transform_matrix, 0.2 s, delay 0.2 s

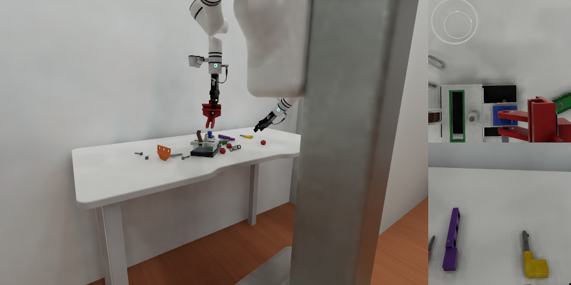R 355 -303 61, 71 4 -71, 6 -100 0, 41. L 370 -20 193, 0 1 -100, 62 -78 0, 23. Camera -428 576 273, 78 -58 -24, -60 -80 0
right matrix: 0.704 0.058 0.708 0.355 0.040 -0.998 0.042 -0.303 0.709 -0.002 -0.705 0.061; gripper: 0.041
left matrix: 0.783 0.622 0.005 0.370 0.621 -0.783 0.007 -0.020 0.008 -0.002 -1.000 0.193; gripper: 0.023

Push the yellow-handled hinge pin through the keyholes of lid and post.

right matrix: 0.705 0.059 0.707 0.378 0.040 -0.998 0.044 -0.302 0.708 -0.002 -0.706 0.050; gripper: 0.042
left matrix: 0.784 0.621 0.004 0.370 0.621 -0.784 0.007 -0.020 0.008 -0.003 -1.000 0.193; gripper: 0.010
